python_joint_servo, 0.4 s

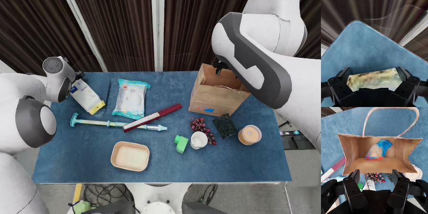R joints 28 1 -29 -113 1 114 -35, 559 -260 323, 0 0 -100, -21 -98 0, 61. L joints 16 48 3 -99 26 169 -88, 706 481 17, 34 24 -91, 59 -81 0, 85. Camera 175 -19 872, 41 1 -91, 2 -100 -1
right.servo_j([0.489, 0.019, -0.514, -1.978, 0.014, 1.993, -0.606])
right.gripper.move(0.061)
left.servo_j([0.281, 0.830, 0.059, -1.736, 0.455, 2.956, -1.531])
left.gripper.move(0.085)

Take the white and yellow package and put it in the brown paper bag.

left.servo_j([0.271, 0.820, 0.068, -1.750, 0.463, 2.962, -1.545])
